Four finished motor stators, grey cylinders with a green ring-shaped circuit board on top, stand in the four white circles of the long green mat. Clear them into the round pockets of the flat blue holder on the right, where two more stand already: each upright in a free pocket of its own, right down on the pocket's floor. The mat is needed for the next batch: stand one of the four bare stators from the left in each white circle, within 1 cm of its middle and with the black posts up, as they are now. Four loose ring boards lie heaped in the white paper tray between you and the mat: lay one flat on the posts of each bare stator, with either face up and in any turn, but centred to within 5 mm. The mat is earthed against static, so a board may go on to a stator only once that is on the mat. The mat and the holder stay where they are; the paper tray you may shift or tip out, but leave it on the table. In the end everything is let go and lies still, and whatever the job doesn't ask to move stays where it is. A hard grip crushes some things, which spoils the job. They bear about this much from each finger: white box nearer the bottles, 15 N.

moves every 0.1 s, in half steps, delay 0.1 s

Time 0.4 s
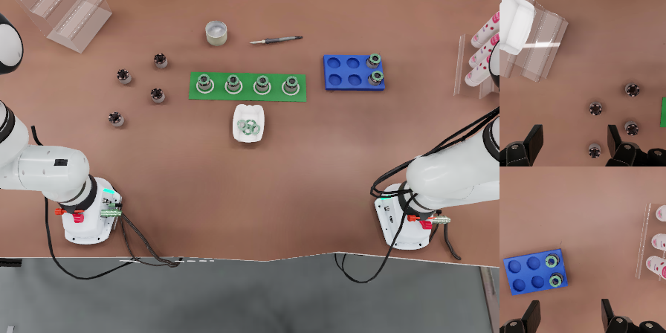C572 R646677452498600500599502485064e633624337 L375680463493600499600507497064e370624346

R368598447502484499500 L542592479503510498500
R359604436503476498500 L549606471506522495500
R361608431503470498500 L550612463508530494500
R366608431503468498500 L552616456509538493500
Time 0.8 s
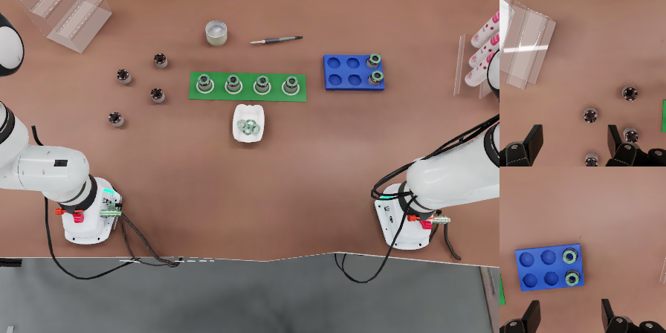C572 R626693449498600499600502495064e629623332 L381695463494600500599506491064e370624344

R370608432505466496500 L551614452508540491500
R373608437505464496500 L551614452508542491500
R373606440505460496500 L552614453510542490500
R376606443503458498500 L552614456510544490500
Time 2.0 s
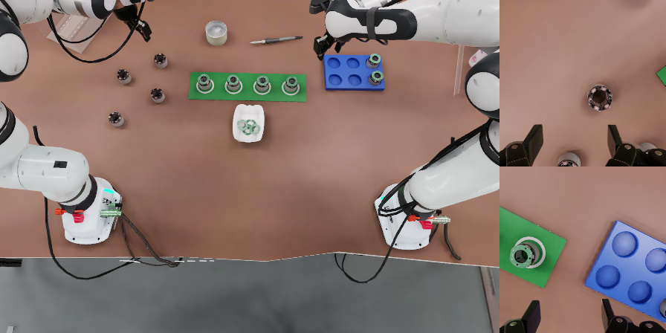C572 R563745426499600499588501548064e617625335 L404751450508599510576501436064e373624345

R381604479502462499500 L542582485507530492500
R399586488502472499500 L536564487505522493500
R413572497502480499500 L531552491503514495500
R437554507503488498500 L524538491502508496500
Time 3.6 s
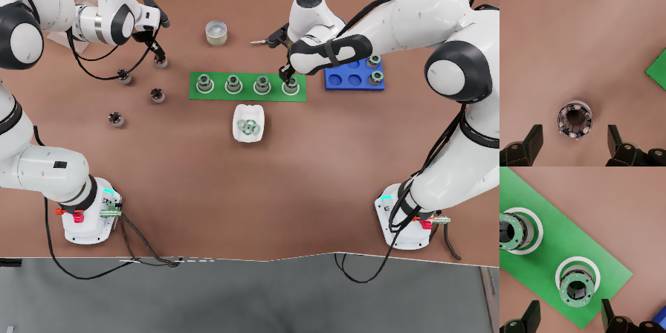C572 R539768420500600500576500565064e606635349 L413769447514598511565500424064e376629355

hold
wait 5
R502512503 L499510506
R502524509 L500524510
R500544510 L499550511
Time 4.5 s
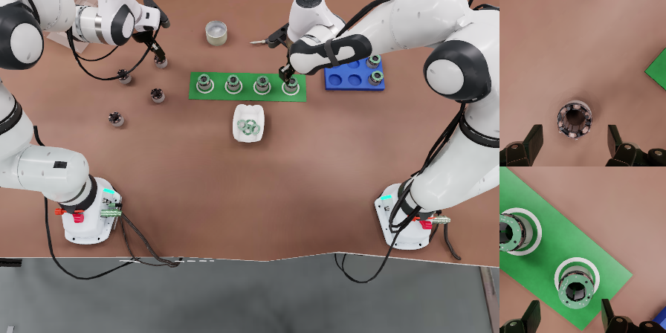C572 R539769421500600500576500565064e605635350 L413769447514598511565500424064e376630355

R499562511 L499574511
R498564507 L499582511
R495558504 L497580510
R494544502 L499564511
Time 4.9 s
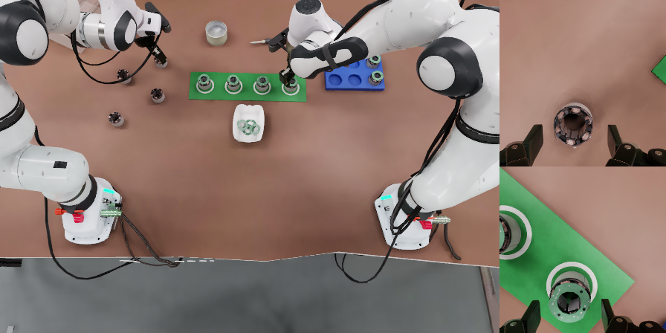C572 R540776422500600500576500566064e604638354 L413776447514598511565499424064e376632359

R494530502 L500548513
R494516502 L500528516
R496506501 L501518517
R496502501 L502512519
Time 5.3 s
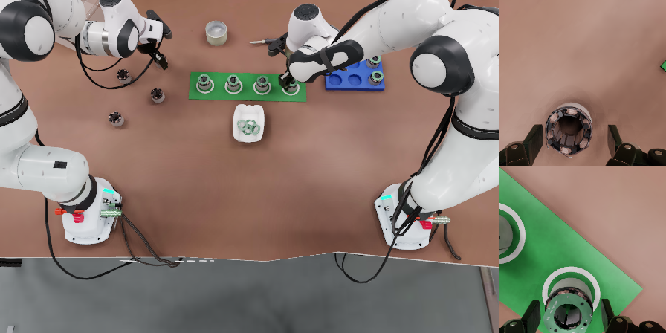C572 R540781422500600500576500566064e603641356 L413782446515598511566499425064e376635363

L502510519
L501510517
L500512516
L500512513
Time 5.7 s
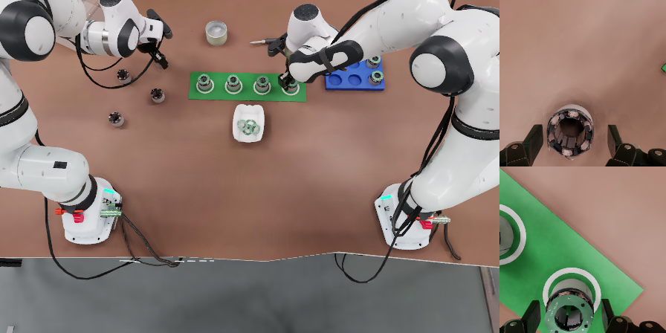C572 R539781422500600500576500566064e602641356 L413782447514598511565499424064e376635363

L500512510
L499508506
hold
hold
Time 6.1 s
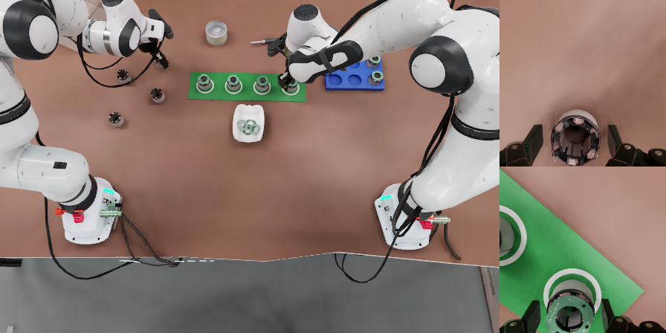C572 R539781422500600500576500565064e602641356 L413784449514598511564500423064e377637365

L500494497
L499494496
L499494496
L499494496
L499494496
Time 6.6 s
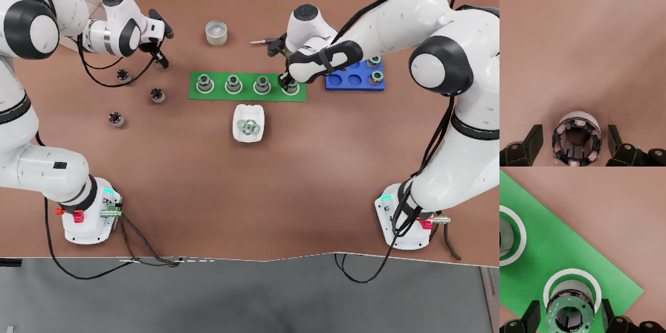C572 R539781422500600500576500565064e602641356 L413784449514598511564500424064e377637365

L499494496
L499494496
L499494496
R500498500500500500460 L499494496500500500460
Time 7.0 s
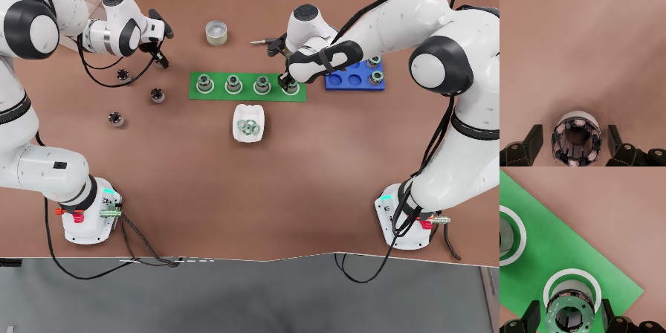C572 R539781422500600500576500565064e602641356 L413784449514598511565500424064e377637365

R500498500500500500460 L500496497500500500460
R500498500500500500460 L499498496500500500460
R500498500500500500460 L499500496500500500460
R500498500500500500460 L499500496501500502460
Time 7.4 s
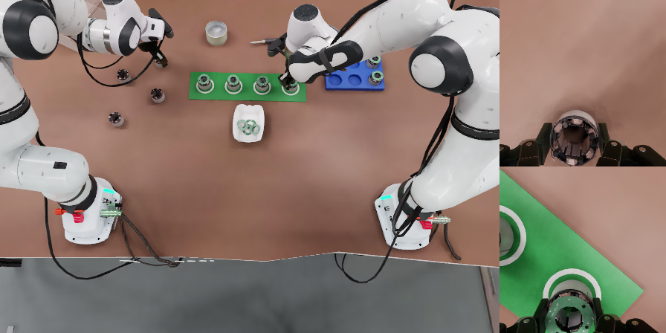C572 R539781422500600500576500565047e602641356 L413783449514598511565500424046e377637365

R500496500500500500460 L499500496501500502460
R500486500500500500460 L499484496500500500460
R500476500 L498468497
R500454500 L500430497
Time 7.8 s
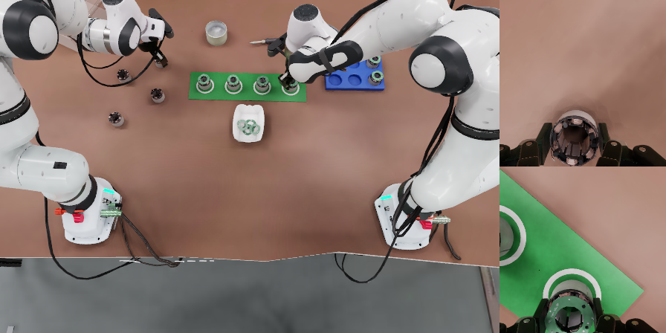C572 R539781422500600500576500565047e602641356 L413783449513599511565500424046e377636364

R502434499 L500396497
R508402497499490498490 L538378490
R514378492497480500490 L575376481
R549382491497464500490 L624412470
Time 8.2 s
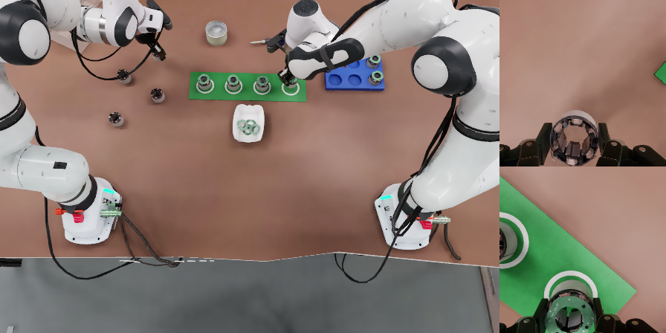C572 R538776424501600501575499566047e603639354 L415771449512599511565500424046e377632358

R583394492496454501490 L657452462
R621430491494448502490 L675486463
R641458485492446503490 L680504469
R649478479492444503490 L679508481
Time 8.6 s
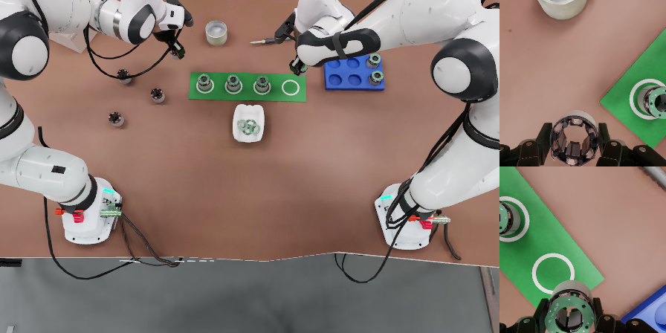C572 R548763427502600503558497581047e609633348 L436762441513599511565501424046e382628351

R645484477494444502490 L680508492
R636482479497444505490 L681510496
R632480479497444505490 L685512498
R630478481498444507490 L688512496
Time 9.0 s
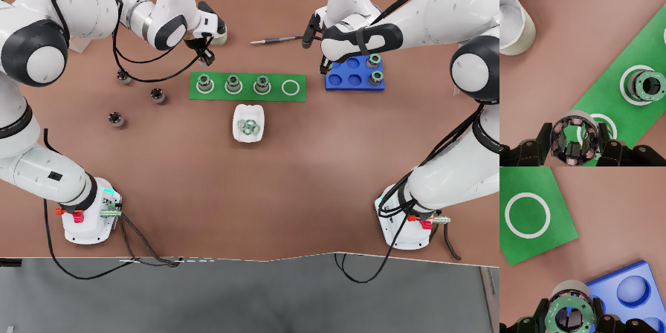C572 R570764428503600500534499594047e617629345 L462761435512599512565501424046e390631352

R630478484499446506490 L690512495
R621482485499458506490 L691514496
R613486484499468506490 L691514496
R586502483499480506490 L691516499
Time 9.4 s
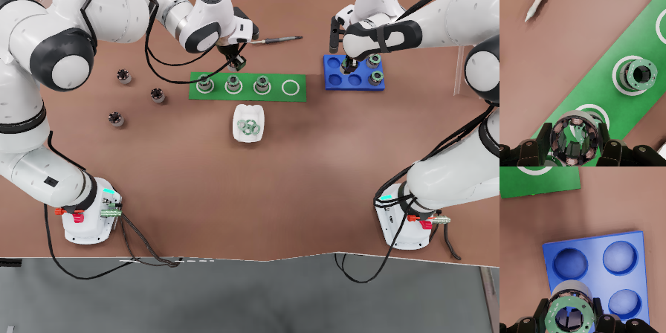C572 R590764430503600500509500600047e622627341 L488761429513599511565500424046e401638355

R565518482501488507490 L691516499
R536528481501494507490 L692518498
R518534481499496506490 L695518498
R506534485499496506490 L681536502
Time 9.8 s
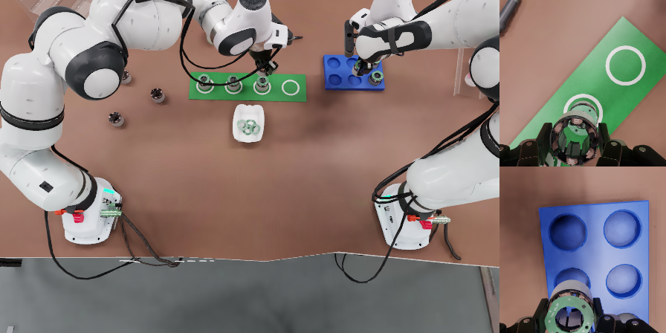C572 R600767429502600500504500600047e624626341 L514760424513599511565500424046e414649357

R500532490499496506490 L666552506
R502526493 L619580515
R503522495 L579600522
R506512495 L544598526
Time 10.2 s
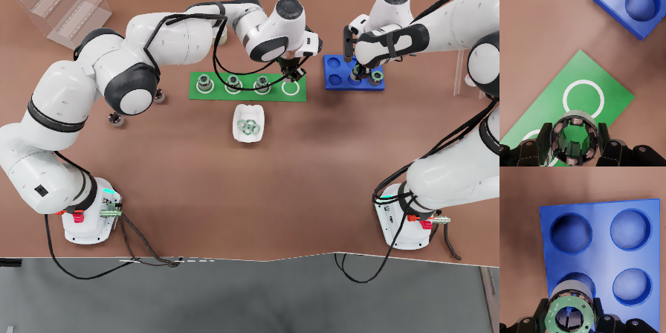C572 R600772428501600500504500600047e624628343 L535765421512599511564501423046e426665357

R506506495 L523584525
R508500497 L517558525
R508498497 L519540521
R508498497 L519524518
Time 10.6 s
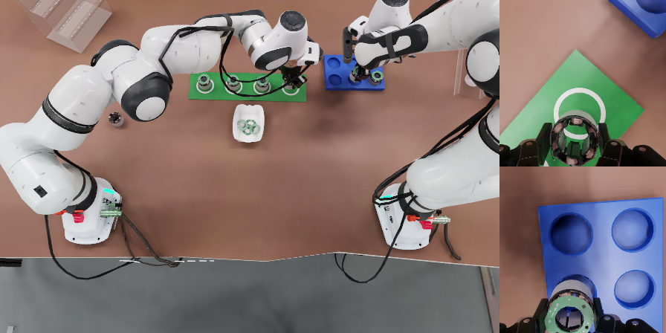C572 R600773428500600500505500600047e624628345 L537777422511599510565501424046e430675359

R506498495 L520516515
R506498495 L520512515
R503498495 L518512513
R503496495 L518514513
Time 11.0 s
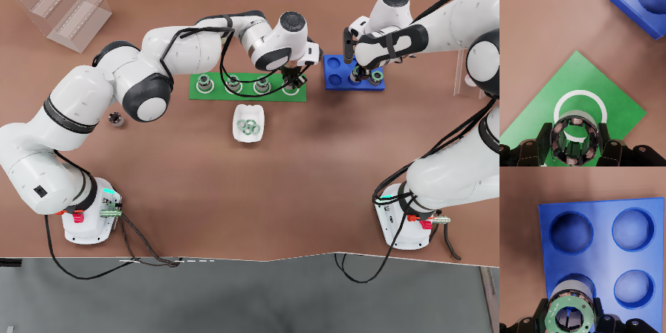C572 R600773428500600500503500600047e625628345 L537778422511599510565501424046e430676359

R502496496 L516514510
R499494496 L512514508
R498494497 L508508504
R495494497 L504502502
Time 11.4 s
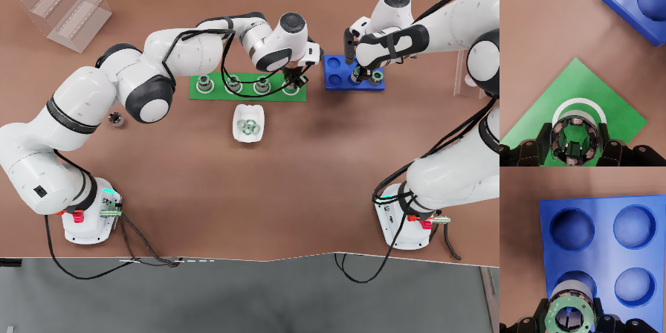C572 R601774428500600500502500600047e625628345 L539780424513599511565500424046e431679359

R495494497 L501496502
R496494498 L498494501
R498494497 L497494500
R498494497 L494498499
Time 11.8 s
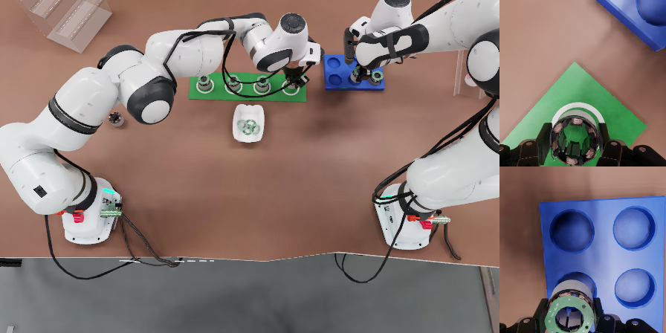C572 R601773428500600500503500600047e625628344 L540780424514598511565500424046e431680359

R500496497 L495498497
L495498497
L495498497
L495498497
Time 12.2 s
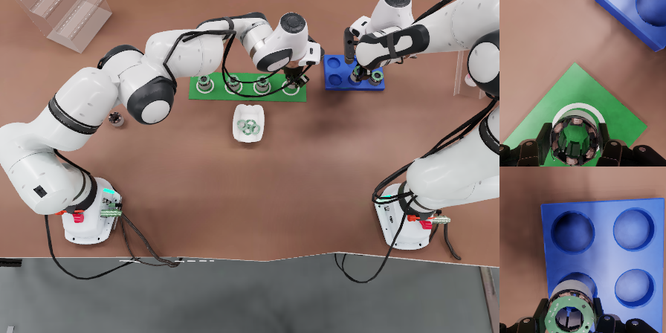C572 R600773427499600500503500600047e625628344 L540780424514598512565500424046e431680359

L495498497
R501502502 L495506494
R502502506 L495514491
R502502509 L495518491
R502502512 L495522491
R500504513 L495520494
R500506513 L498520497
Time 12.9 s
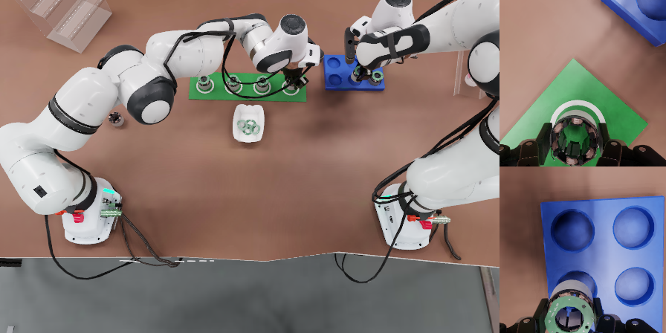C572 R601773428499600500503500600047e625628344 L539781423513599511565500424046e431680359

R498508514 L499516498
R498512514 L502512499
R498514514 L503510500
R498518514 L504508499
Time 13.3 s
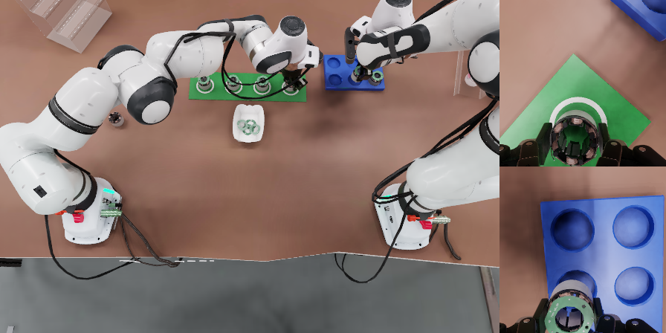C572 R601773428499600500503500600047e625628344 L539782423512599511565500424046e431680359

R498520514 L504508499
R498524514 L504508499
R498526514 L503506500
R498528514
R498530514
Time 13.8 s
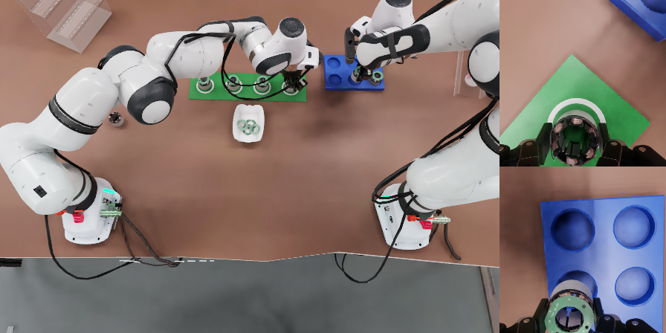C572 R601773427499600500503500600047e625628344 L539783423513599511564500423046e431680359

R498532514
R500532516
R498532517
R499532518
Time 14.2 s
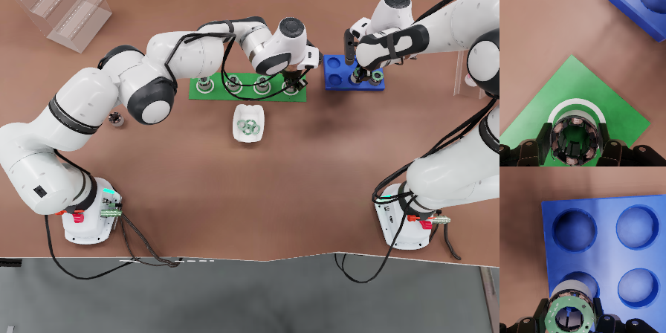C572 R601774427499600500503501600047e625628345 L539783423513599511564500423046e431680359

R501532517
R501530517
R502526519
R502524519
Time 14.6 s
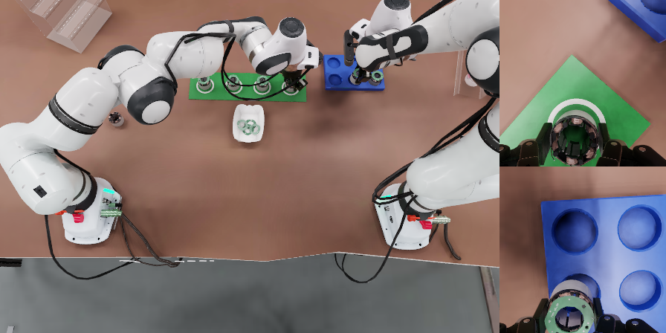C572 R601776427499600499503501600047e625629346 L539783423513599511565500424046e431680359

R502522519
R501520517
R500516516
R497508512
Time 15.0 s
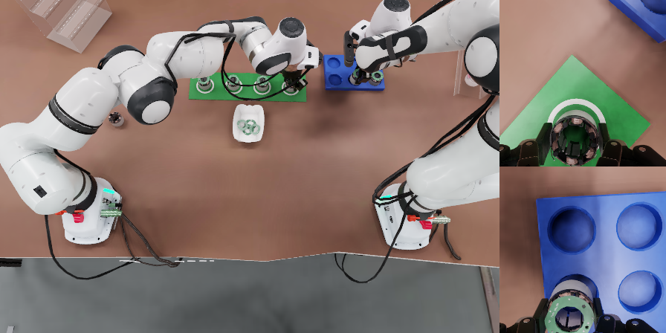C572 R601777428499600500503500600047e625630348 L539783423513599511565500424046e431680359

R499508508
R497502502
R497496500
R497492500
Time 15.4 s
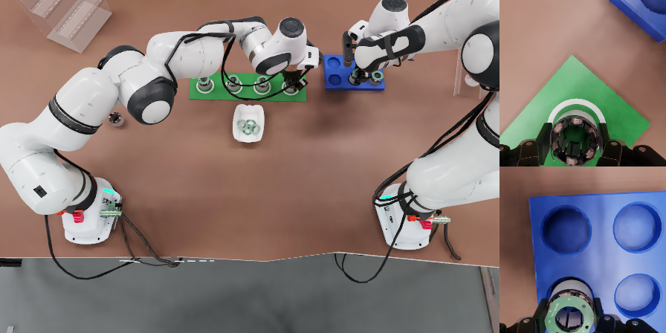C572 R601780429499600500502500600047e625631350 L539783423513599511565500424046e431680359

R499492498
R499492498
R499492498
R500492500
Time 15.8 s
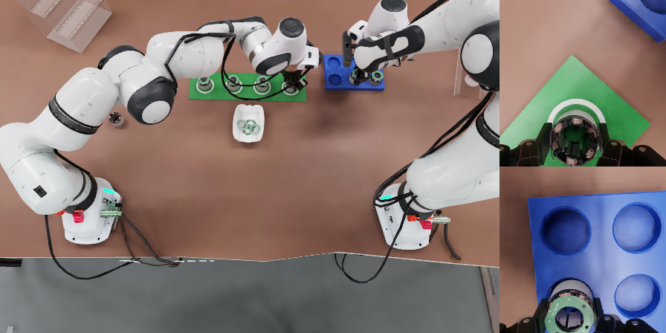C572 R601780429500600500503500600047e625631350 L539783423513599511565500424046e431680359

R500492500
R500492500
R500492500
R500496497
R500502497
R502506496
R502510496
R502512496
R502514496
R502514496
R502514496
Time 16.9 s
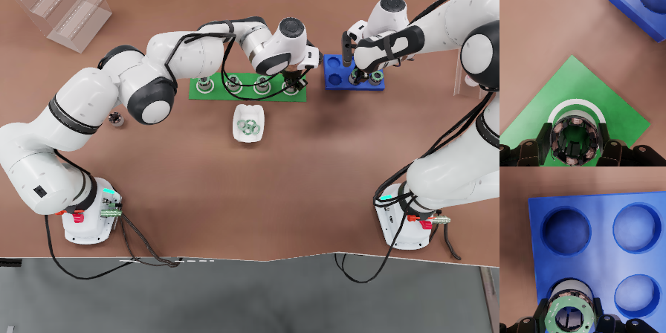C572 R601779429500600500503500600047e625631350 L539783423513599511565500424046e431680359

R502514496
R502514496
R502514496
R502512496
R502512496
R502510496
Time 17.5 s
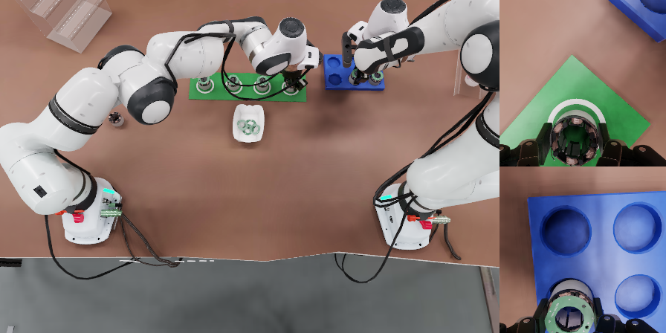C572 R601780429500600501503499600047e625631350 L539783423513599511565500424046e431680359

R501506494
R499502496
R500500497
hold
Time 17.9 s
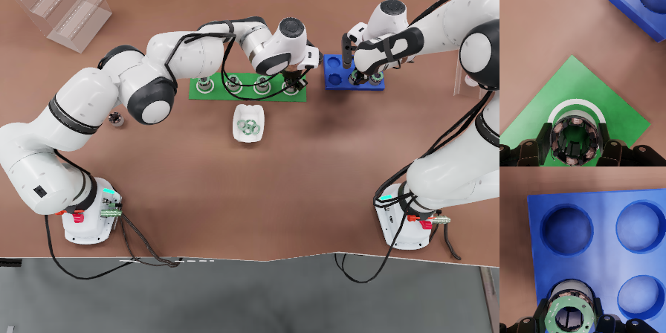C572 R601781429500600500503500600047e625632351 L539783423513599511565500424046e431680359

hold
R499498498499500498516 L500500500500500500518
R499498498499500498516 L500500500500500500518
R499498498499500498516 L500500500500500500518
R500498497499500498513 L500498500500500500514
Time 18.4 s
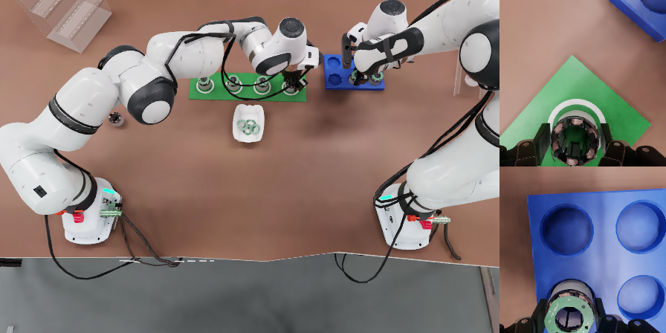C572 R601781429500600500503500600056e625632351 L539783423513598511565500424056e431680359

R502486499 L500478497
R502476499 L500456497
R502450499 L498418497
R502428499 L493386495
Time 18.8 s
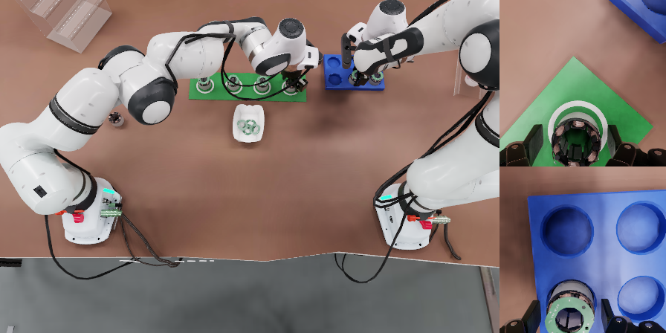C572 R601781429500600500503500600063e625631350 L539783424514598512565500424064e431679359

R479404496500506500500 L443376486497498505500
R457390491500512503500 L392382476493494508500
R414410484498524504500 L337418466489492509500
R381436479498532504500 L299452456487490510500
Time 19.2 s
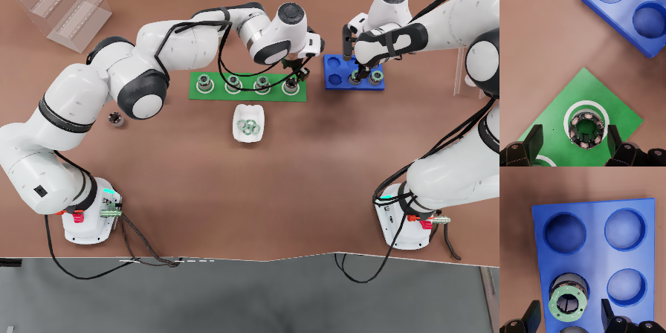C572 R599770430502600501506499600063e624628344 L536768426514598514566501425064e427669358

R357466478498538504500 L281476447486488508500
R349486480497538505500 L277488437485488507500
R351496483495540507500 L280488432487488506500
R354504491495540507500 L287484432487488506500
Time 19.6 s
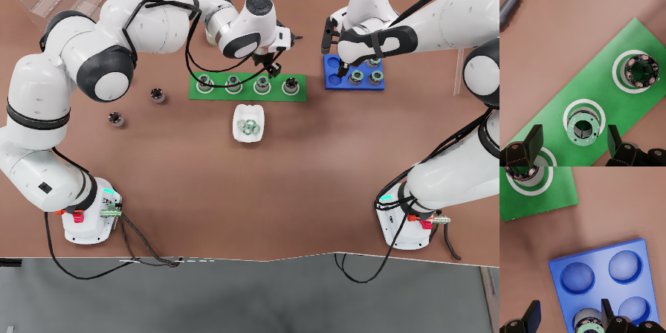C572 R579763427502600502524497597063e619627341 L509765426509599512571502429064e413649357

R354508496494540505500 L291480433488490504500
R354512499494540505500 L297478437487492503500
R352512500495540504500 L299478440488492502500
R350512501495538504500 L299480443488492502500
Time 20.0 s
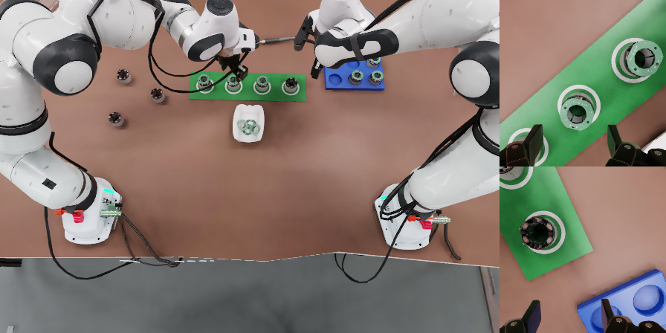C572 R558762424501600502544498590063e613629343 L480766422504600508576502435064e400636352

R352512503496538501500 L303480445491492502500
R354512503496538501500 L304480446491492502500
R360512507496536501500 L307480447493492501500
R368514508496534501500 L308480451493490501500
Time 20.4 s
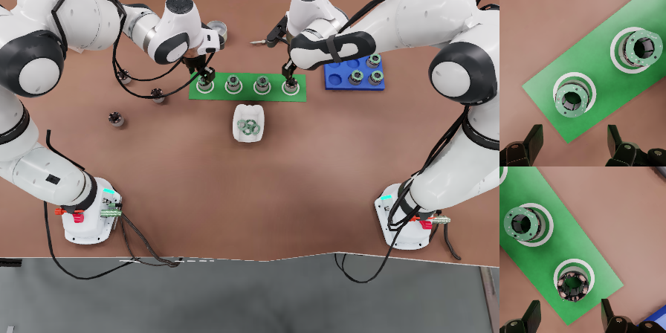C572 R536762422500600502561499579063e606634348 L451766418501600504579501439064e389627345

R385520510496530501500 L322484453493492501500
R398526513497528500500 L334488455494492499500
R422536514497520500500 L370502458496496498500
R440542515497512500500 L399518463
